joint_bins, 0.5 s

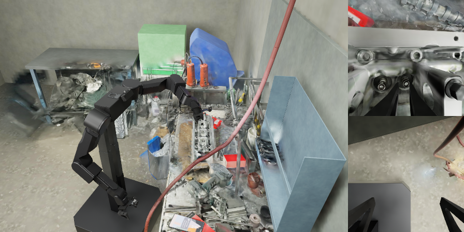R joints 23 8 -3 -79 -7 4 30, 313 -271 -328, 44 0 -90, 0 -100 0, 99. L joints 79 -52 -81 104 108 66 -46, 615 284 117, 41 -7 -91, 28 -94 19, 15. Torso joints 12. Base. Camera 979 -1190 1214, -30 77 -56, 93 36 0

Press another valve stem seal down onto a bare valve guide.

128 128 128 128 128 128 128 253 135 126 126 130 128 128 122 38 128 128 128 128
